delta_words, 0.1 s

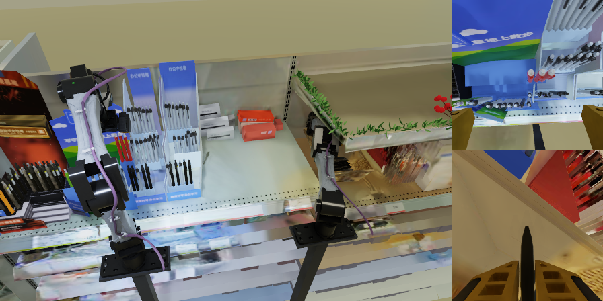R 566 935 1130, 88 47 3, 33 -57 -76, 10. L -367 555 732, -7 87 49, 99 0 15, 93. Camera 1004, 0 66 76, 100 0 0

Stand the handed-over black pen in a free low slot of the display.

R left 6 up 23 away 27 tipnear 2 ccw 4 tipright 10 close 5 L right 0
